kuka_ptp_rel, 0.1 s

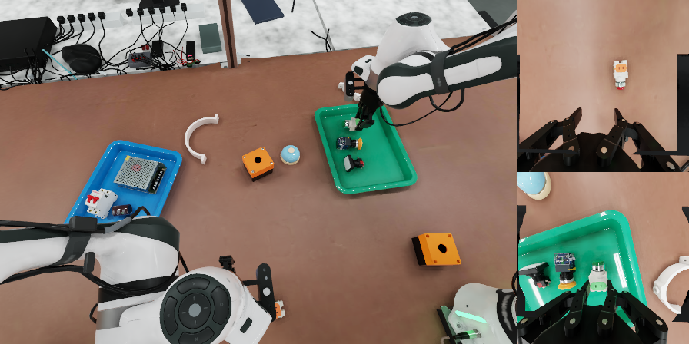R joints -11 36 23 -109 -21 139 -49, 596 -401 40, -2 -1 -100, 97 -26 -2, 39. L joints -26 11 -46 -144 21 151 3, 139 79 95, 2 0 -100, -100 3 -2, 71. Camera 144 10 723, 42 -5 -91, -14 -99 -1

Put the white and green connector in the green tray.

R: PTP_REL {A1 -0.11, A2 0.09, A3 0.14, A4 0.04, A5 -0.18, A6 0.02, A7 0.12}
R: GRIP(0.0)
L: PTP_REL {A1 -3.37, A2 3.09, A3 1.19, A4 3.27, A5 2.41, A6 -1.17, A7 -0.30}
L: GRIP(71.1)
